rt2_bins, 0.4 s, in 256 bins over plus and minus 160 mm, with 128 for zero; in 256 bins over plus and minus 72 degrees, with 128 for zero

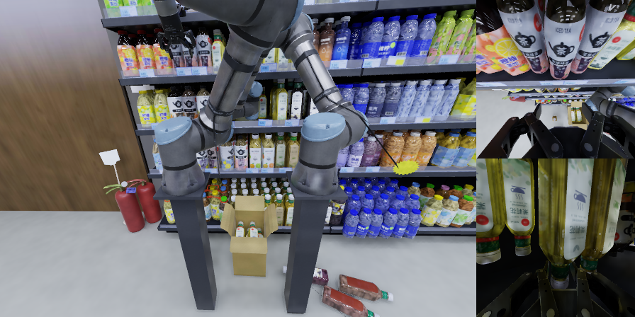R 704 110 157, 87 50 -1, -50 87 0, 49. L 376 287 310, 49 -1 -87, -1 -100 0, 88. Camera -561 -11 256, 90 6 -43, 5 -100 -4

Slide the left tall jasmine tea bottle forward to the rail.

0 128 128 131 129 126 128 211 128 128 128 128 128 128 0
